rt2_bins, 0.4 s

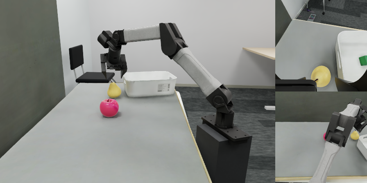R 491 308 115, 71 -8 -70, -10 -99 0, 74. Camera -662 550 393, 91 -29 -29, -31 -95 0

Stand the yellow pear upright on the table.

0 128 128 106 127 128 127 1
